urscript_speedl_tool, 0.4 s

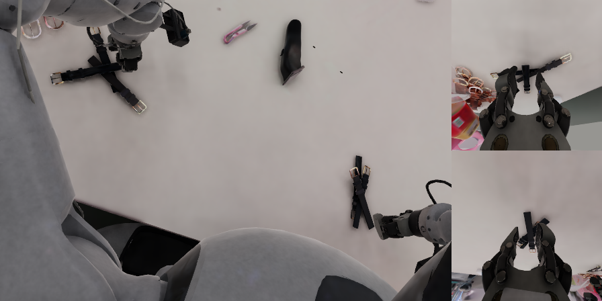R 630 827 8, -1 100 0, -96 0 -29, 35. L 19 825 347, 0 100 0, 26 0 -97, 35. Camera 885, 27 94 19, 96 -28 0

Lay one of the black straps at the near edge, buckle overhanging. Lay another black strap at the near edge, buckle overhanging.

speedl(in_tool([-0.002, 0.000, 0.028, 0.01, 0.00, -0.14]), a=5) # right
rq_move(183) # right
speedl(in_tool([0.002, -0.004, 0.019, 0.00, 0.00, -0.02]), a=5) # left
rq_move(184) # left
